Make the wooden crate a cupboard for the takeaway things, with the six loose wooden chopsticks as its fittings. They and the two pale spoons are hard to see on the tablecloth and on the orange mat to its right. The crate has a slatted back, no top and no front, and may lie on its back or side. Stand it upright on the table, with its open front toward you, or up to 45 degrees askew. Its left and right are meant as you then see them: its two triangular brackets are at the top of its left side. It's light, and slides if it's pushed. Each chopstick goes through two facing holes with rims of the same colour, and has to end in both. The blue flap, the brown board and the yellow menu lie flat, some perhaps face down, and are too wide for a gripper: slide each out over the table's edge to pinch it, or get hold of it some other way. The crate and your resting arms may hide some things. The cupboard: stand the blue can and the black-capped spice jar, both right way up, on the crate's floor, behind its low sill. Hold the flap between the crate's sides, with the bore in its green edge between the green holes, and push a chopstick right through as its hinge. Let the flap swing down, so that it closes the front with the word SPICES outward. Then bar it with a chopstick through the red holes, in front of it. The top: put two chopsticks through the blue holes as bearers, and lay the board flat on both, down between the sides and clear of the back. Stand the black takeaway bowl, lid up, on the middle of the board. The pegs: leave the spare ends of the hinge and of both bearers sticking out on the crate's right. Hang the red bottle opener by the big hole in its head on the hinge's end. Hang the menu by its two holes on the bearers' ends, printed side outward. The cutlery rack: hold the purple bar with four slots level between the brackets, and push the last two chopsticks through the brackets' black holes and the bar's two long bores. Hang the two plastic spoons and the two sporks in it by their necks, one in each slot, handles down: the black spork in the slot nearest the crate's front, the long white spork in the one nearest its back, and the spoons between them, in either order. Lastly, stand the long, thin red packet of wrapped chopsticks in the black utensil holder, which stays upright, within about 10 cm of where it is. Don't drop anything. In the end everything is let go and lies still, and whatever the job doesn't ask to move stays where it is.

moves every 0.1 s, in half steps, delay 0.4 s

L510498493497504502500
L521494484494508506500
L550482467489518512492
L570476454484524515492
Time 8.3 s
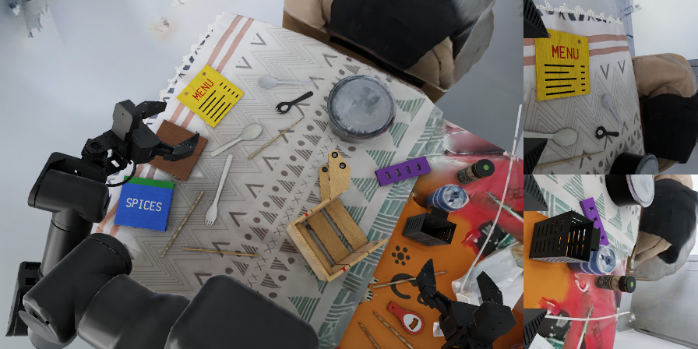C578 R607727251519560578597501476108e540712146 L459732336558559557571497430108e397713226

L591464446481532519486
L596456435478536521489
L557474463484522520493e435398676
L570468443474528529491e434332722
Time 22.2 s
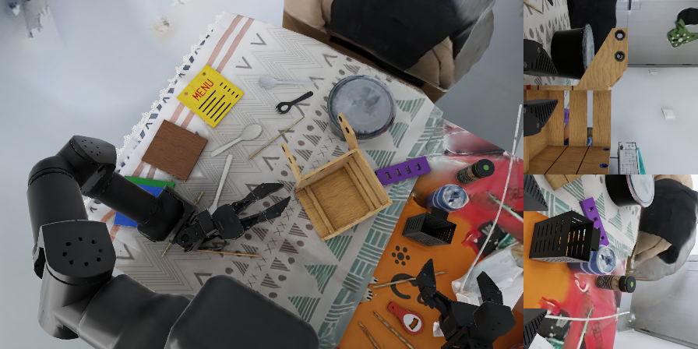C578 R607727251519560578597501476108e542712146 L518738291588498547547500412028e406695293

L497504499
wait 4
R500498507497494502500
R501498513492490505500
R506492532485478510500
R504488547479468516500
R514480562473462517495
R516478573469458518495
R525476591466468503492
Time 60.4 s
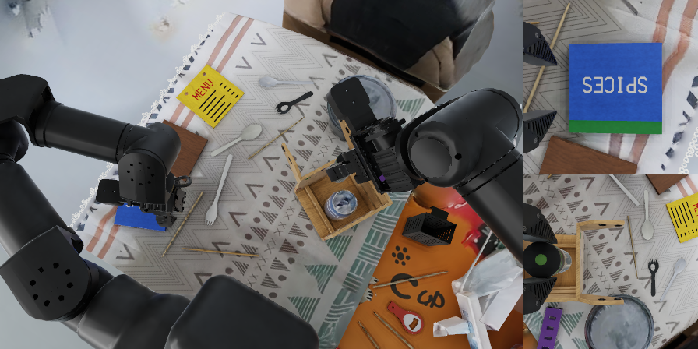C578 R544694296492598516588500548041e588611226 L448748284500600499515501599055e393658302

R501596494
R498594494
R498592494
R498592494
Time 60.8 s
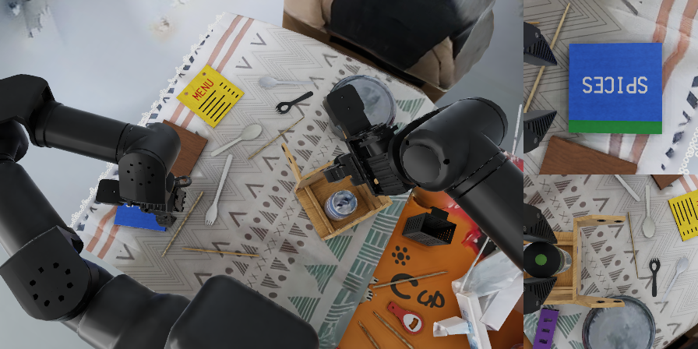C578 R544705297492598517588499548041e589616228 L448748284500600499515501599055e393658302

R500578493
R497564492
R497542495
R500528496
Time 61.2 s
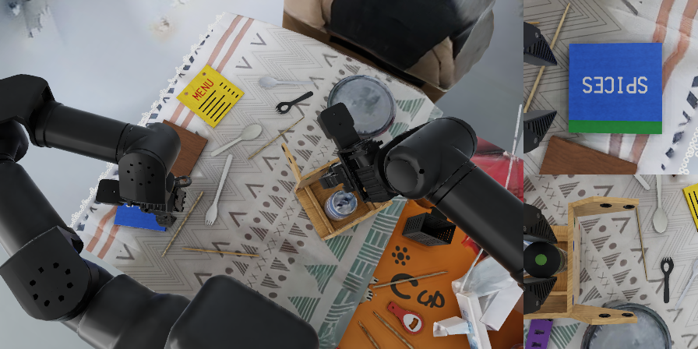C578 R544723297492598517588499548041e592625230 L448748284500600499515501599055e393658302

R499514498e503518501
R499506498e503514501
hold
hold
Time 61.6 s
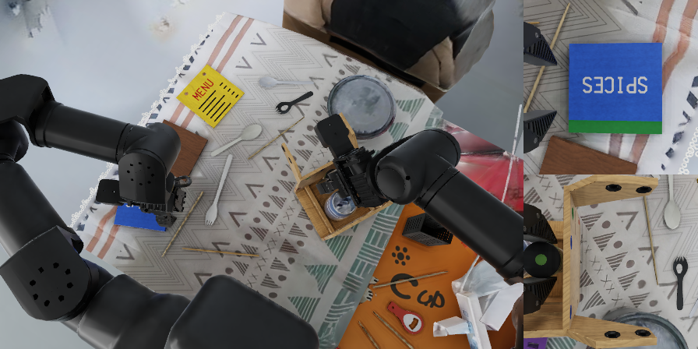C578 R544732296492598516588500547041e593631231 L448748284500600499515501599055e393658302

hold
hold
R503504501
R500506500
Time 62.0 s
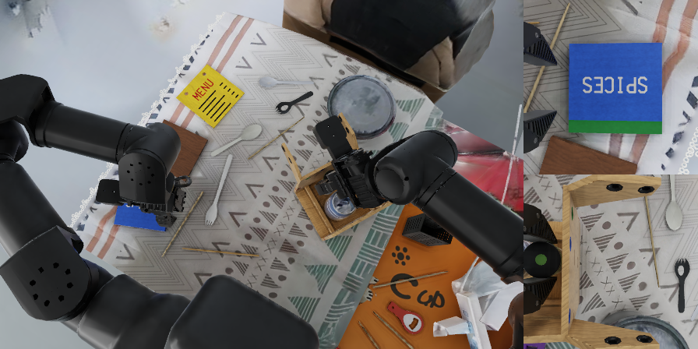C578 R544732296492598516588500548041e593633232 L448748284500600499515501599055e393658302

R500510500
R500512500
R499512498
R497512499
R497514499
R497510499
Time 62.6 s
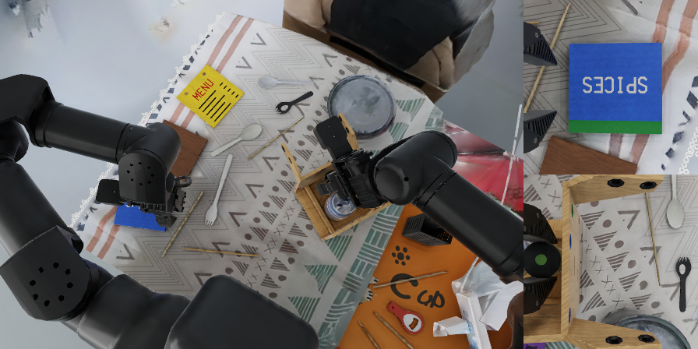C578 R544734296492598516588499548041e593634232 L448748284500600499515501599055e393658302

R498508497
R500500500
hold
hold
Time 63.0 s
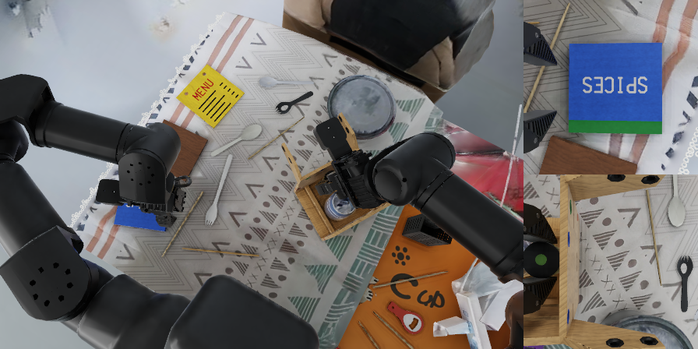C578 R544735297492598516588499547041e593635232 L448748284500600499515501599055e393658302

hold
hold
R499502498500500500514
R499502498500500500512
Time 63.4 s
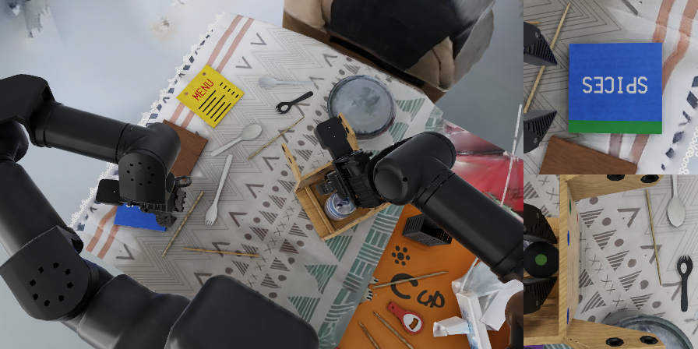C578 R544735297492598516588500547041e593635232 L448748284500600499515501599055e393658302

R499482498500500500511
R499462498500500500505
R500430504
R502410503
R504400509
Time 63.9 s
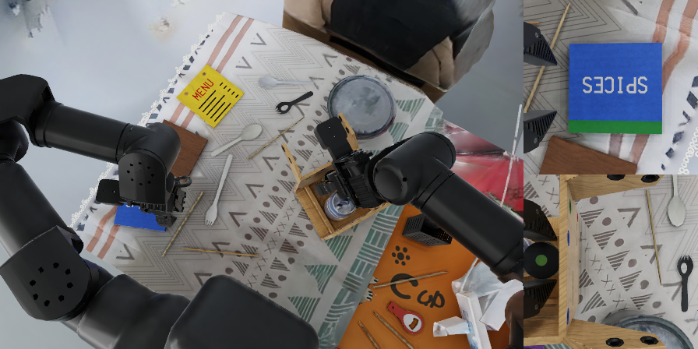C578 R544735296492598515588500547051e593633232 L448748284500600499515501599055e393658302

R505402508e496458486
R503440508e499480491
R500478507
hold
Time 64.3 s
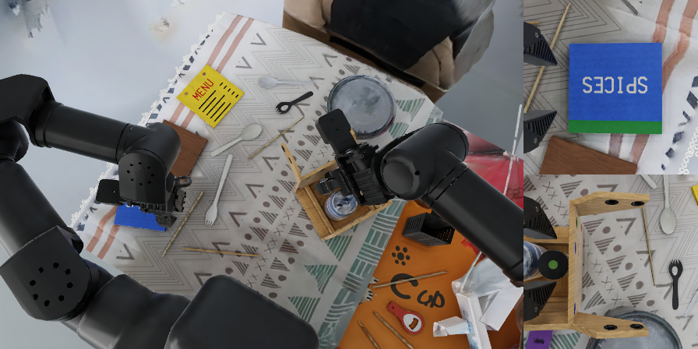C578 R544719296491599515588501548052e592627230 L448748284500600499515501599055e393658302

hold
L500508500
L502514499
L502532496499500498500
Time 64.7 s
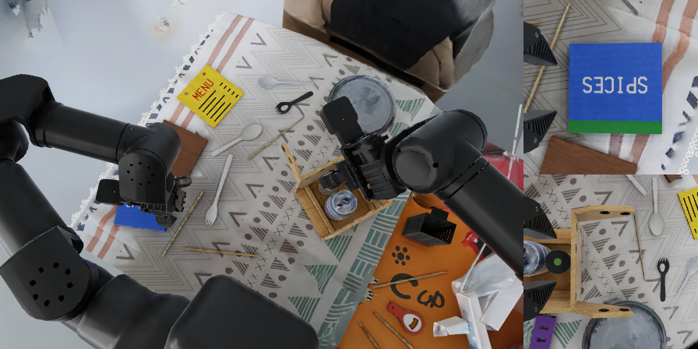C578 R544712297492598516588500548052e592623229 L448748284500600499515501599055e393658302

L502548496
L498544494
L497536495
L486522500500498500500
L475510502
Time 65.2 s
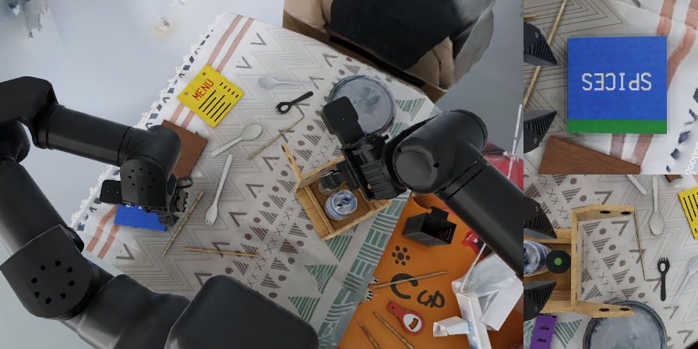C578 R544712297492598516588500547052e592623229 L449754285501600500515500599055e393660302

L463502510500492500500e458478472
L454500518500490500500e451474465
L450500523500488500500
L449500521498488501500
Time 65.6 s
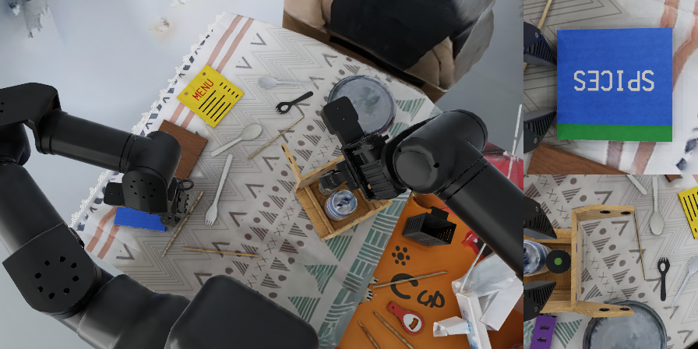C578 R544712297492598516588500547052e592623229 L447759285501600500514500599055e390661300

L448500519498490501500
L448500519501490502500
L449500514501488502500
L451502513500488500500
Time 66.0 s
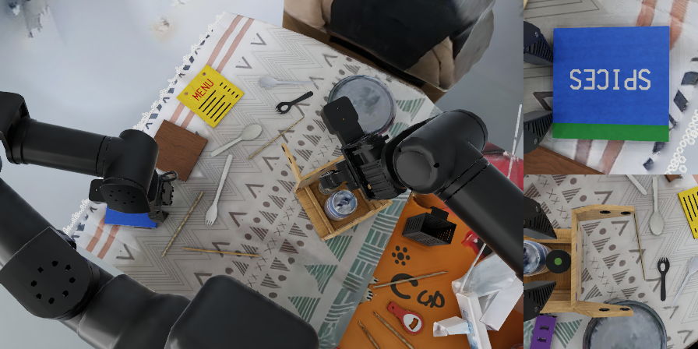C578 R544712297492598516588500547052e592623229 L438759289502600499507500600056e381658292

L464502507497492499500
L474502500
L490500499
L498498497
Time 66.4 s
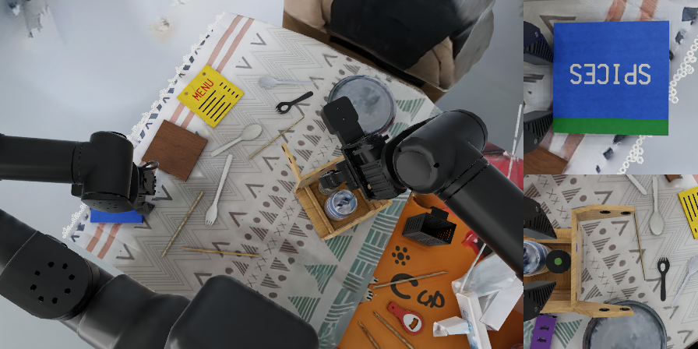C578 R544712297492598516588500547052e592623229 L428759294501600501499499600056e373655283

L508480497
L513464501
L513450508
L507442507
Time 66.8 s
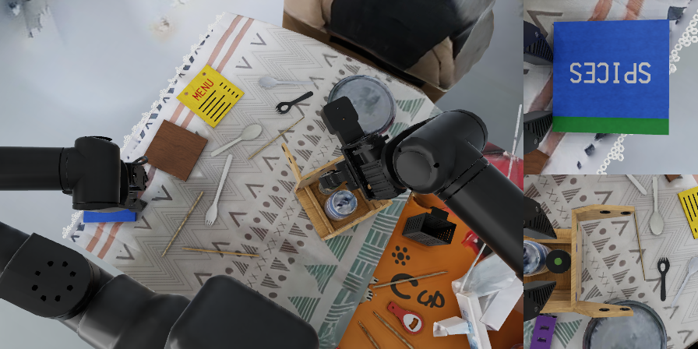C578 R544712297492598516588500547052e592623229 L425759294501600499498501600056e370654278

L504456507e498482497
L504472507e500482500
L498488501
L498496501
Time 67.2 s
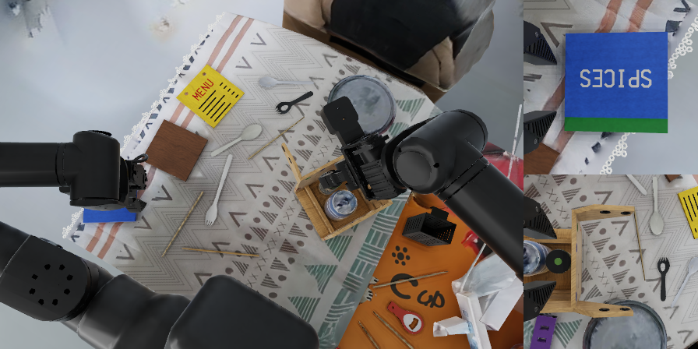C578 R544712297492598516588500547052e592623229 L427751293501600498498502600056e370653279

hold
hold
L498508497
L496514493501498502500
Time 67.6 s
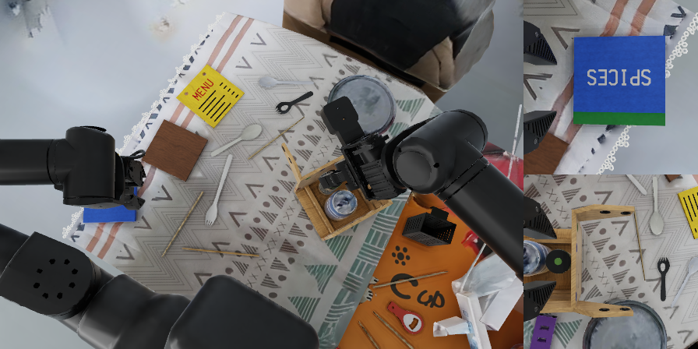C578 R544712297492598516588500547052e592623229 L427747294501600499498501600056e370651278

L496534486
L498548482
L495548482
L496542486
L490530492
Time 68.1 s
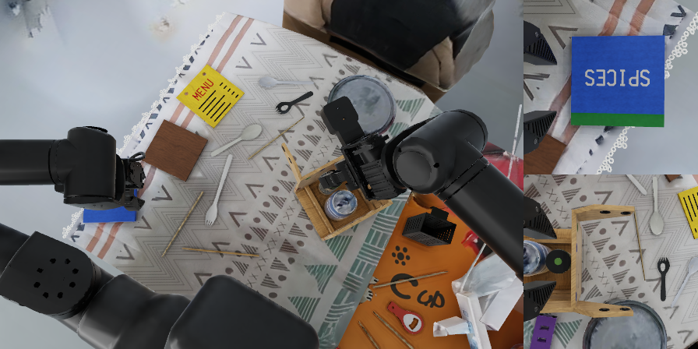C578 R544712297492598516588500547052e592623229 L427750294501600501497499600056e370652279

L485520495
L481510496
L478504495
L480502494
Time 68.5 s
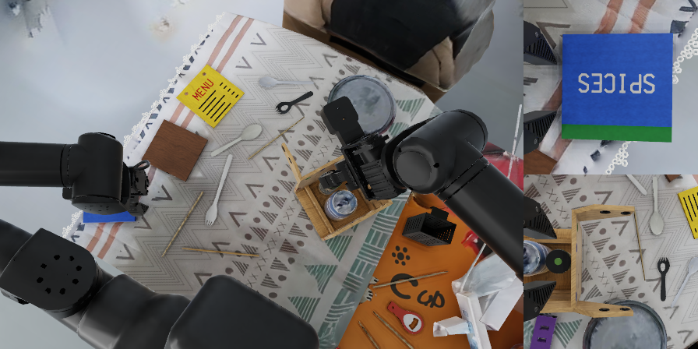C578 R544712297492598516588500547052e592623229 L427758292501600500497500600056e371653279

L481500493e492474484
L491500494e497480495
L498498497
L509480499
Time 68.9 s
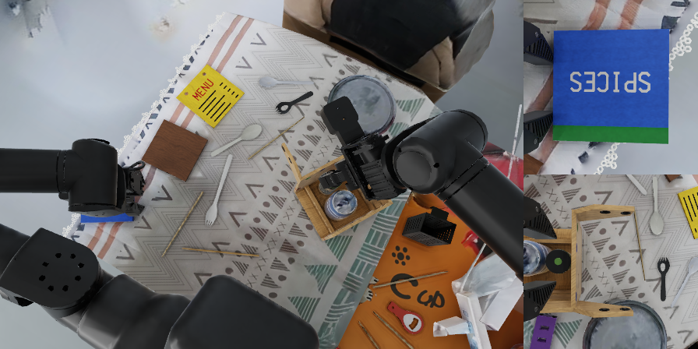C578 R544712297492598516588500547052e592623229 L423759292501600500497500600056e369651277

L513462501
L513450508
L505444508
L503456505
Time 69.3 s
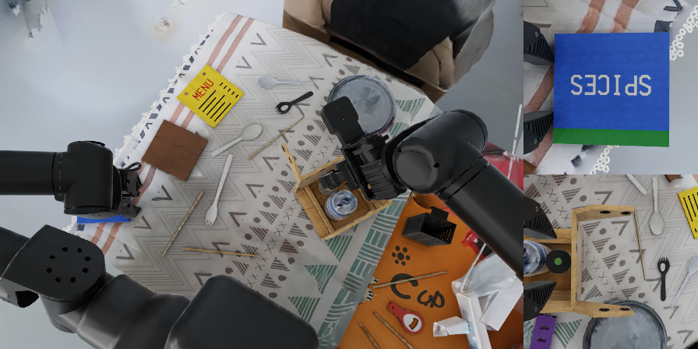C578 R544712297492598516588500547052e592623229 L422758290500600499496501600056e368649276

L504472507e497476492
L502488503e501480497
L497496502
hold
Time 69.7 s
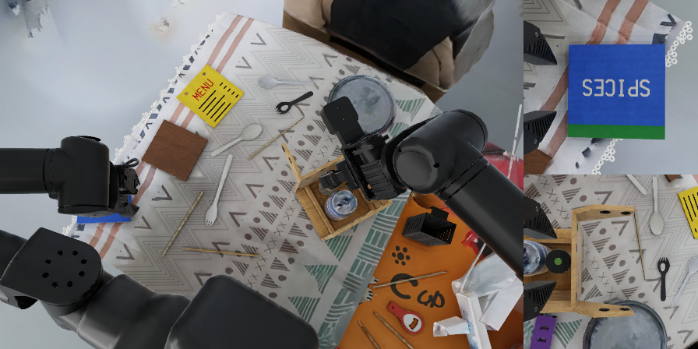C578 R544712297492598516588500547052e592623229 L423749291500600499497501600056e368647275

hold
hold
hold
R502498489500506500500 L502496503501496494500
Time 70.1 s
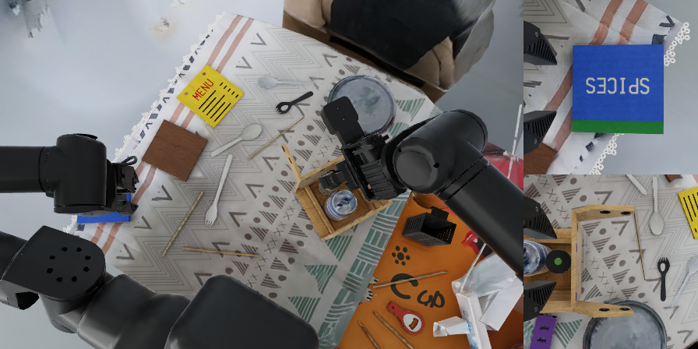C578 R544712297492598516588500547052e592623229 L423747291501600500497500600056e367644273

R505496478500514500500 L502492506501492490500
R512490449498528501500 L495484510500478481500
R516486425496542500500 L495478515498466471500
R523482404494554502496 L490470525499454462500e485428381
R523482392492560503500 L492466532500448460500e494440385
R524480387492562503494 L485466529497446459500
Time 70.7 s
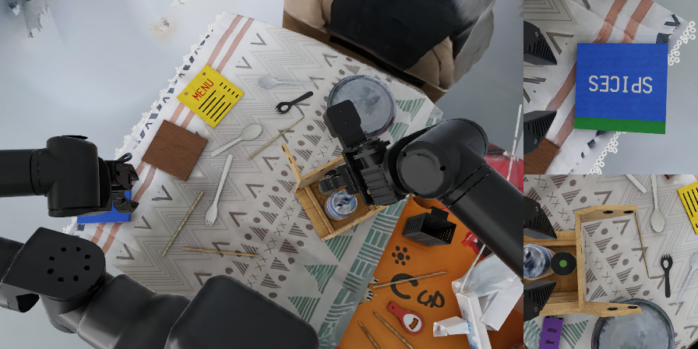C578 R544711291493598516593501537052e595621223 L424745292509600500490501599056e365639265

R521480386494560502500 L491466530499448458500
R521482386495560503495e548560383 L490466533499446458500
R520486387495560503500e556668388 L493466533499446455500
R514516393491558508492 L490470535498446456500e509504440
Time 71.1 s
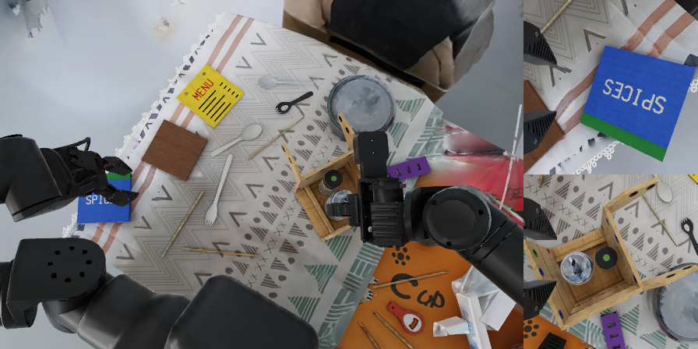C578 R549707271497599513600503494049e603621206 L424738297537593507459510590056e363629243

R520542384484562513493e514606381 L488474534496446457500e508504454
R527572402484556513489 L480482532494448461500
R534590431487552509492 L481484534493446459500
R542604454489556505491 L480488539491446460500
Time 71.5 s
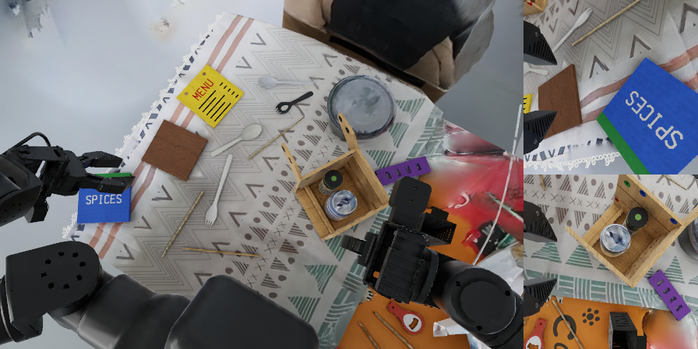C578 R554705251501600509588503453043e611634185 L424730304560576525434529569056e364630226

R550608475491560501494 L477494539490446463500e501518483
R551608483494560499493 L474498541487446465495e499516491
R553610487496562498495 L472506537483448463495
R537596488494546499495 L471510543483448463495
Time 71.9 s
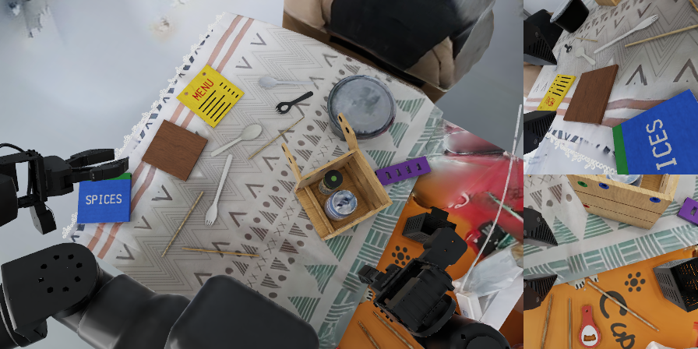C578 R562721237498600502562503422033e611648168 L421726311566560545425553539056e365633219

R524584489494530499500 L471516543480446465500
R511560495497514499500 L470520546478448466500e493522512
R501544494 L468522547478450466500e493520519
R499526498 L466530543475450466500
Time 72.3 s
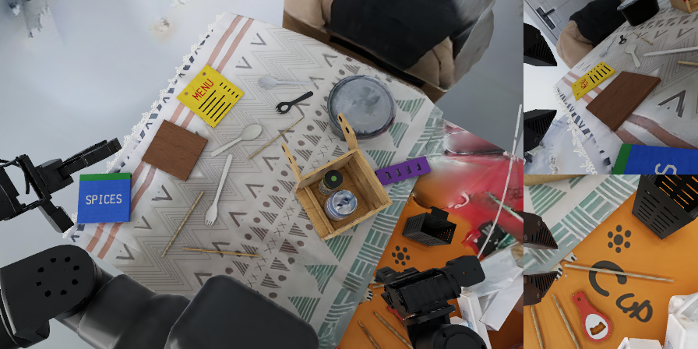C578 R573742235500600501525501403026e610652165 L416726320559549565434575504052e364638217

R499516498 L467530545475450466500
R500508500 L464528547475450466500
L464524547475450466500
L455518544478454462500e495526518
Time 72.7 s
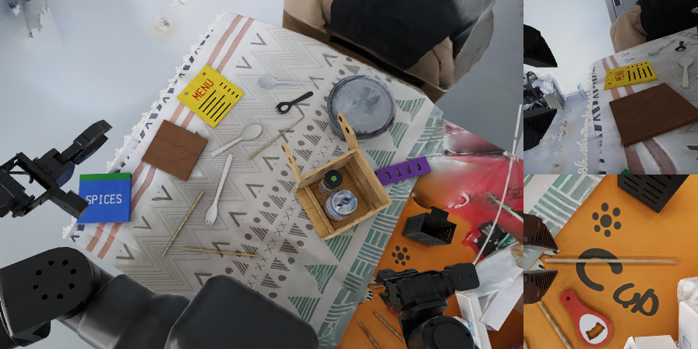C578 R575751235500600499520500402025e610655168 L409730330543547577460586469051e363644219

L452510540482456457500e496520517
L429500534483458456500
L422490531488462453500
L403478527493464449500
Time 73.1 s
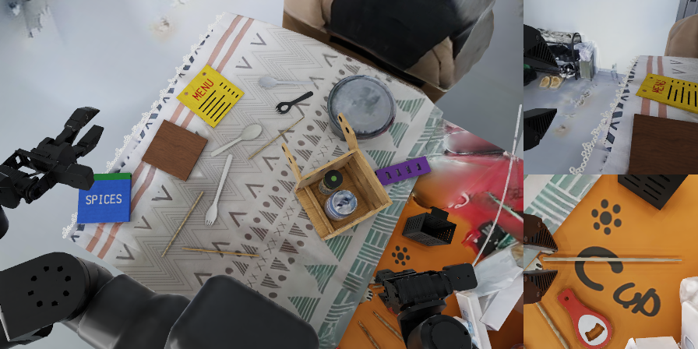C578 R575752234500600499520499402025e611655168 L401734339528552580500584446051e362651220

L395472523497466447500
L382464517500466445495e504528495
L381462515501468442495e504530502
L386470507499468443495
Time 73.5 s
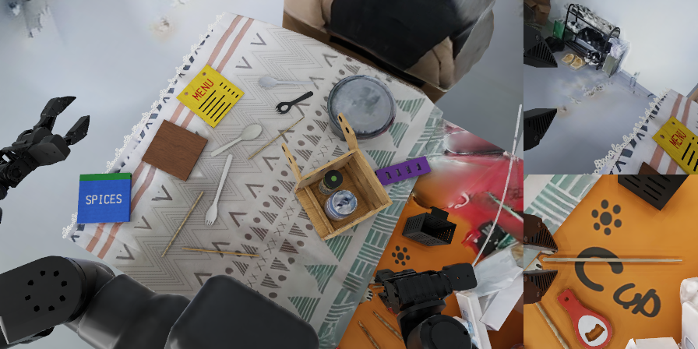C578 R575752235500600499520500402025e611655168 L386733345524552582544570443051e363656221

L395472504499470443500
L420484487495476441500
L437494476492478441500
L465510461488484441500
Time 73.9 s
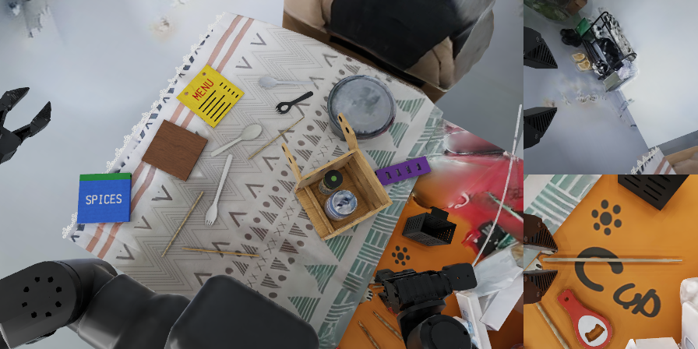C578 R575752235500600500520500402025e611655168 L363725348524542587580542458046e364662219

L486522449485490440500
L512538430481496441500
L530550418480500439500
L542558411479502438500
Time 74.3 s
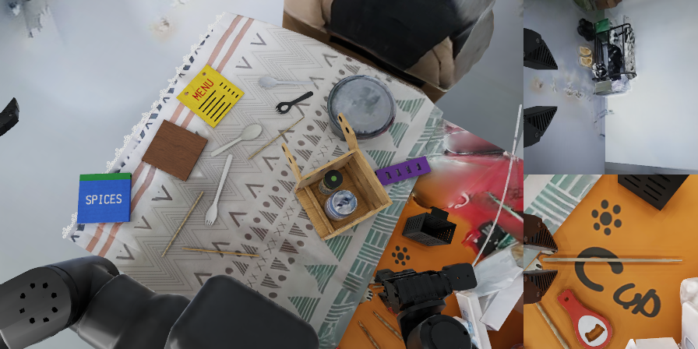C578 R575752235500600500520500402025e611655168 L351723343528536589595500470045e365667217

L546560408476502437500
L547560407476504437500
L549560406476504437500
L549562406476504437500
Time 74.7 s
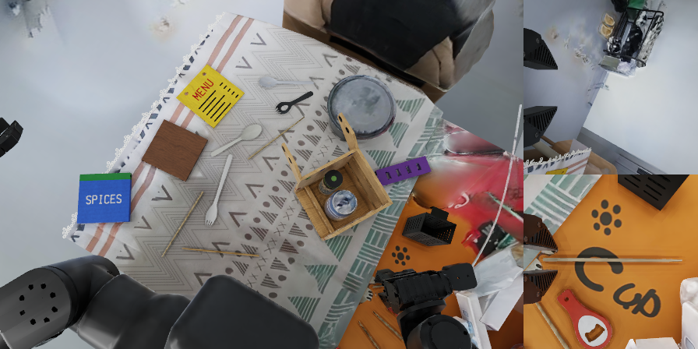C578 R575752235500600500520500402025e611655168 L357731327544532584585454473045e368669213

L547562407477504439500
L545562411477504439495
L546560413477504439495
L540552429482502450500
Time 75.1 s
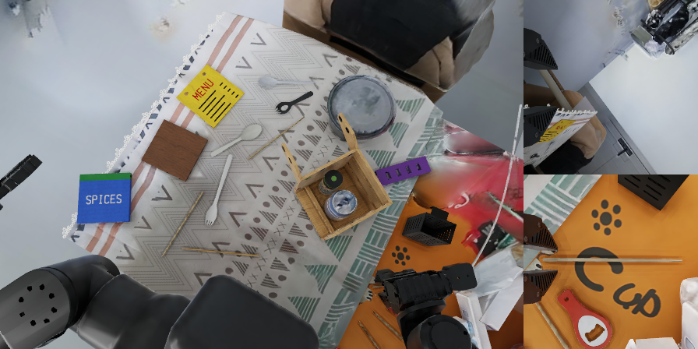C578 R575752235500600500520500402025e611655168 L367742308560521577553417482045e369673212

L532544443484502460500
L522530464490502473500
L514520477492500484500
L506510491496500493500
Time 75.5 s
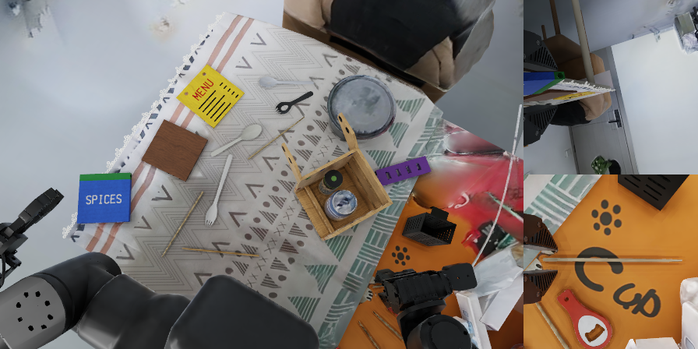C578 R575752235500600500520500402025e611655168 L376753290567505574514401494041e371681215

L502504496
hold
hold
L505500504
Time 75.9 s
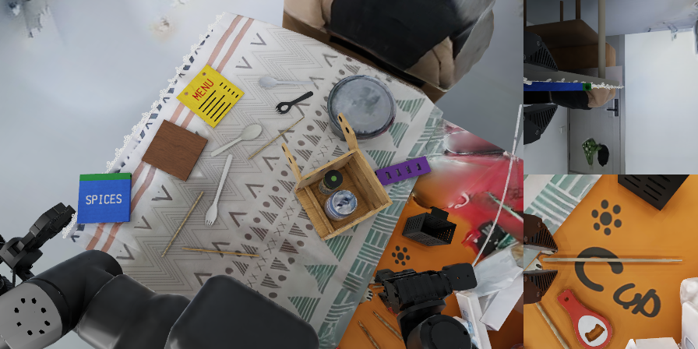C578 R575752235500600500520500402025e611655168 L380757285568500573500400500041e373686218

L508500505
L517498511
L523498514
L530496521
L531496525
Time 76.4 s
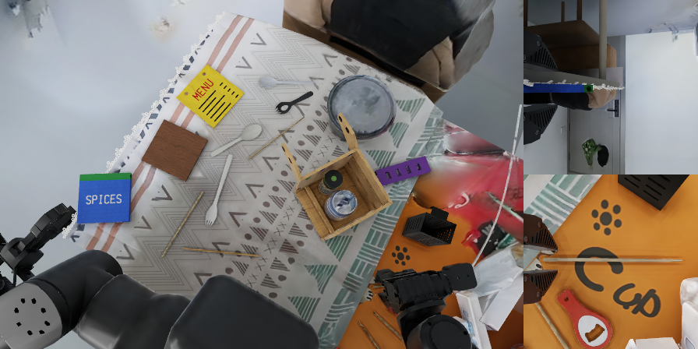C578 R575752235500600500520500402025e611655168 L381757285569500573500400500041e373686217

L527494528
L526496529
L519496521
L511496514
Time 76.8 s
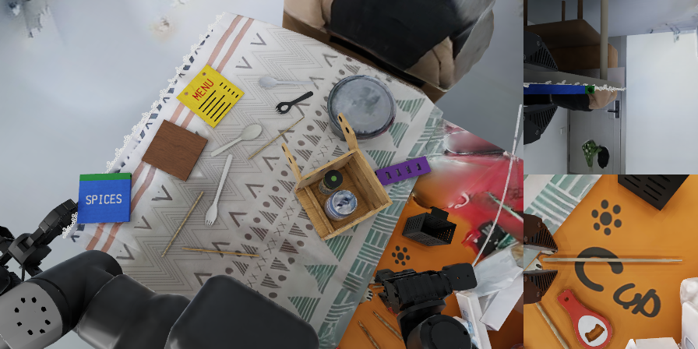C578 R575752235500600500520500402025e611655168 L386757289569501573500400501041e374686215

L505498508501500497460
L503498505501500497460
L499498503502500499469
L498500501502500499488
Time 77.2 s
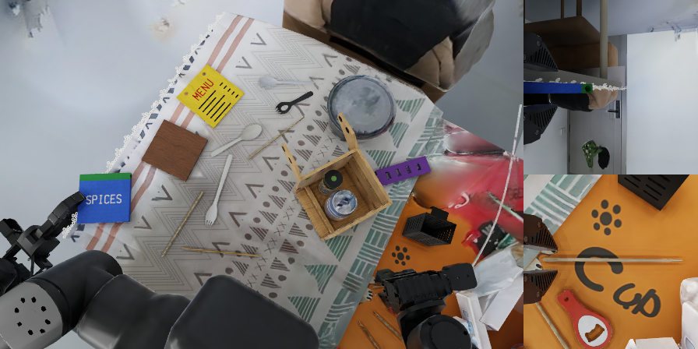C578 R575752235500600500520500402025e611655168 L390757293569501573500400501041e374686215

L501500502500500500488
L501500502500500500488
L501480502
L498460501
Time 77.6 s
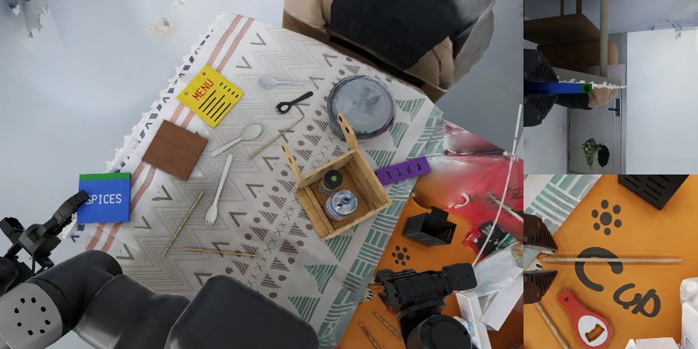C578 R575752235500600500520500402025e611655168 L390757293569499573499400500013e374686215

L515438490
L535426480
L547424470e516440425
L550428470e520444432
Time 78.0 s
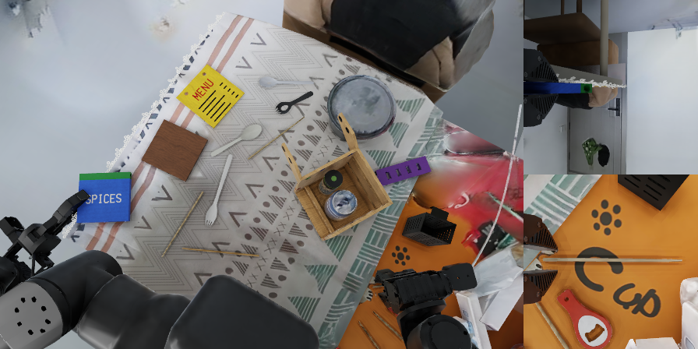C578 R575752235500600500520500402025e611655168 L391753293569499573499400500013e374683212

L538448478
L526466488
L511484495
L502492499e496488500
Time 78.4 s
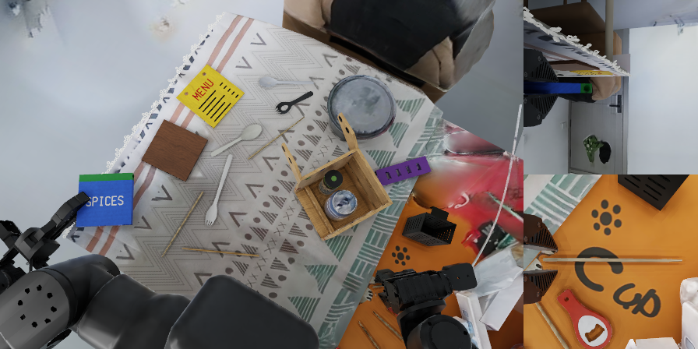C578 R575752235500600500520500402025e611655168 L399740288569500573499400501013e375673201

L497496502e493492504
hold
hold
hold
